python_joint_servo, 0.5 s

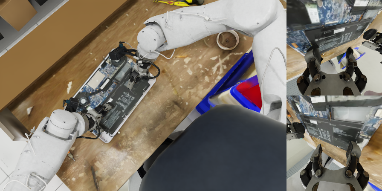R joints 15 -54 -47 -82 55 1 41, 412 -143 56, -8 50 -86, 13 -85 -50, 81. L joints -8 -68 40 -80 -79 16 -30, 393 28 55, -10 -52 -85, 23 -84 49, 81. Camera 206 14 1002, 15 -15 -98, -70 -71 0
right.servo_j([0.263, -0.940, -0.824, -1.429, 0.955, 0.021, 0.723])
right.gripper.move(0.081)
left.servo_j([-0.136, -1.180, 0.691, -1.398, -1.384, 0.283, -0.525])
left.gripper.move(0.081)

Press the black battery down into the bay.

right.servo_j([0.231, -0.955, -0.824, -1.406, 0.955, 0.009, 0.708])
right.gripper.move(0.080)
left.servo_j([-0.101, -1.198, 0.693, -1.363, -1.377, 0.263, -0.526])
left.gripper.move(0.080)
